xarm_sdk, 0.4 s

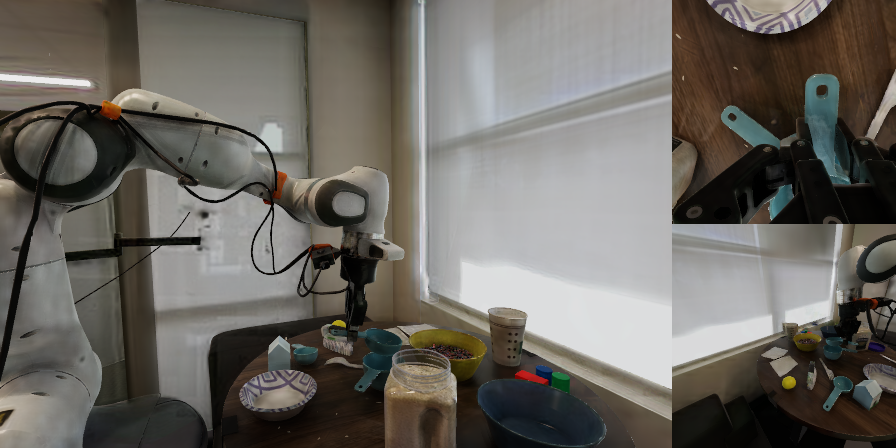R 494 57 123, -12 5 -99, 37 93 0, 22. Camera 165 -540 392, 45 89 -5, 89 -45 -2
arm.set_servo_cartesian([493.8, 56.7, 123.1, -179.9, -7.5, 158.5])
arm.set_gripper_position(214)

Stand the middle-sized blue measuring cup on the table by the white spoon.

arm.set_servo_cartesian([479.3, 55.7, 122.9, -180.1, -6.2, 157.7])
arm.set_gripper_position(0)
